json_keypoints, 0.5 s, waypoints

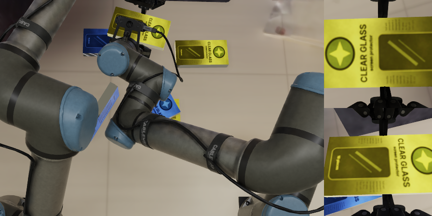R 519 15 144, 54 -16 -83, -28 -96 0, 0. L 632 -15 157, -12 3 -99, 27 96 0, 0. Camera 1 -1 1236, 28 -6 -96, -1 -100 6
{"right": {"points": [454.7, 35.1, 242.8, 522.3, 25.1, 143.7, 516.6, 5.6, 143.8]}, "left": {"points": [646.0, -18.4, 275.8, 634.7, -5.0, 156.6, 629.1, -24.7, 156.7]}}

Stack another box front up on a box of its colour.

{"right": {"points": [448.4, -35.7, 288.1, 515.8, -39.3, 188.3, 511.8, -59.2, 188.4]}, "left": {"points": [640.3, -71.2, 313.6, 625.3, -58.7, 194.8, 621.4, -78.4, 194.9]}}
